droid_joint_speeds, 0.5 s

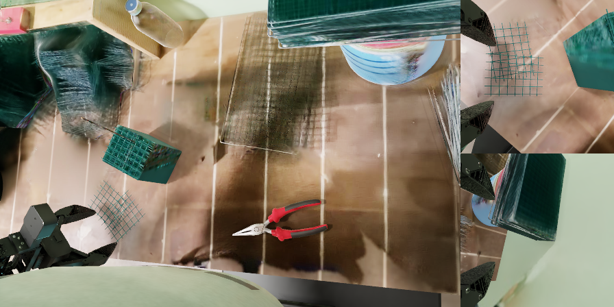R joints 20 -7 -28 -154 18 71 61, 367 -331 294, 77 23 -59, 27 -96 -2, 92. L joints 61 27 24 -117 -12 18 -44, 103 400 19, 27 -24 -93, -71 -70 -3, 84. Camera 156 -210 805, 13 38 -92, 5 -93 -38

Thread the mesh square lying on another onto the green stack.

[0.00, 0.00, 0.00, 0.00, 0.00, 0.00, 0.00, 0.00, -0.03, 0.00, -0.05, 0.04, -0.04, 0.00, 0.04, 0.24]
